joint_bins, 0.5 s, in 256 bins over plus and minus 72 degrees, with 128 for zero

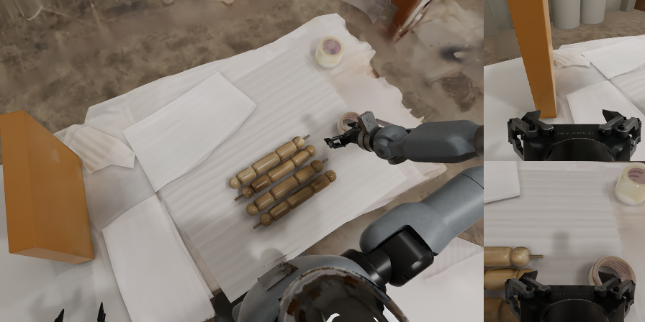R joints -80 -15 -12 112 99 2 12, 353 -490 107, 55 -2 -84, -2 -100 1, 101. L joints 111 -67 -91 -114 -14 27 68, 305 462 233, 76 -31 -57, -40 -92 -3, 102. Camera 121 62 1306, 26 -17 -95, -55 -83 0

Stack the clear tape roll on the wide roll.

130 147 119 128 142 168 167 255 128 128 128 128 128 128 128 255
